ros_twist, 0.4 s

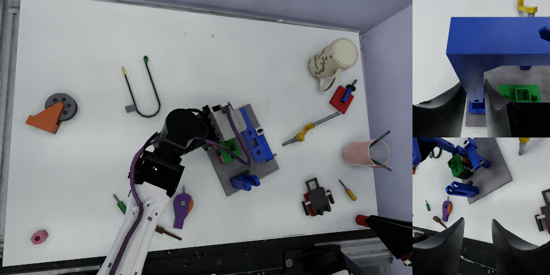R 172 -275 265, 76 41 -51, 2 -79 -61, 32. L 404 13 152, 40 -89 -23, -91 -41 -2, 20. Camera 297 199 700, 12 -23 -97, -2 -97 23

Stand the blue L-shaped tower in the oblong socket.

right_twist: {linear: {x: -0.014, y: -0.011, z: -0.024}, angular: {x: -0.11, y: -0.08, z: -0.06}}
right_gripper: {position: 0.033}
left_twist: {linear: {x: 0.000, y: 0.000, z: 0.002}, angular: {x: 0.01, y: 0.01, z: 0.00}}
left_gripper: {position: 0.000}
